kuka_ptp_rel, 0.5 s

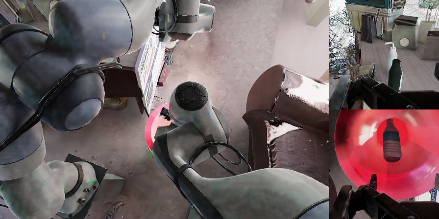R joints 26 -7 20 -146 -2 146 46, 338 6 358, 12 5 -99, -4 100 5, 88. L joints -25 30 2 -90 66 79 53, 630 342 526, 2 98 -22, 100 -1 3, 88. Camera 124 -16 1041, 34 13 -93, 35 -94 0

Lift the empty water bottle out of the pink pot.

R: PTP_REL {A1 0.54, A2 16.46, A3 -4.76, A4 2.80, A5 -26.71, A6 11.82, A7 20.50}
R: GRIP(87.5)
L: PTP_REL {A1 0.00, A2 0.00, A3 0.00, A4 -0.11, A5 0.00, A6 0.00, A7 0.00}
